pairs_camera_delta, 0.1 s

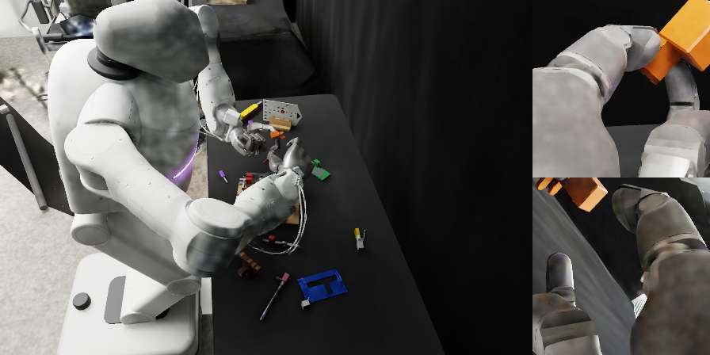R 44 -78 1166, -29 -23 93, -89 43 -16, 43, tips -50 -70 199, -47 -122 200, -24 -78 97, -5 -82 91, 16 -87 80. L 34 -134 1268, 78 -20 -60, 10 98 -19, 11, tips -41 85 192, -42 106 194, -25 77 99, -5 79 94, 14 83 85. Camera 1058, 0 -69 -73

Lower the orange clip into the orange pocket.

R: grip=+2 thumb thumb_x=+0 thumb_y=-1 thumb_z=+0 | L: position x=+4 y=+6 z=-11 rotation rx=-1.5 ry=-0.7 rz=-2.1 grip=-11 thumb thumb_x=+0 thumb_y=+0 thumb_z=+0 index index_x=+0 index_y=+0 index_z=+0
